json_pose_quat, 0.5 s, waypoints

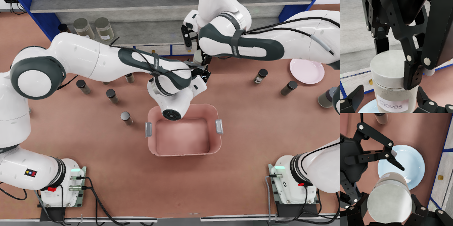R 477 -116 237, 1 0 -100, 98 21 1, 72. L 472 -105 195, 86 -36 -36, -39 -92 -1, 86. Camera -88 27 1045, 35 0 -94, -1 -100 -1
{"right": {"position": [0.477, -0.116, 0.237], "rotation": [0.005, 0.630, 0.777, 0.002], "gripper": 0.072}, "left": {"position": [0.472, -0.105, 0.195], "rotation": [0.110, 0.807, -0.168, 0.556], "gripper": 0.086}}

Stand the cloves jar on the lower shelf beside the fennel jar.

{"right": {"position": [0.476, -0.117, 0.236], "rotation": [0.003, 0.630, 0.776, 0.002], "gripper": 0.032}, "left": {"position": [0.477, -0.119, 0.185], "rotation": [0.117, 0.801, -0.168, 0.562]}}
